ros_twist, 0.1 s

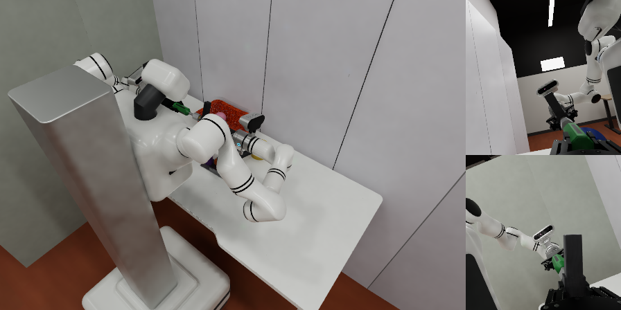R 220 -5 320, -1 100 -2, 94 1 -34, 28. L 218 129 325, 0 -99 11, -98 -2 -19, 28. Camera -392 -618 1027, 55 43 -72, 62 -79 0

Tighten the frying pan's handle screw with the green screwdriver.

right_twist: {linear: {x: 0.017, y: -0.015, z: 0.005}, angular: {x: 0.00, y: -0.02, z: -0.07}}
right_gripper: {position: 0.000}
left_twist: {linear: {x: 0.000, y: 0.008, z: 0.000}, angular: {x: 0.00, y: 0.00, z: 0.00}}
left_gripper: {position: 0.001}
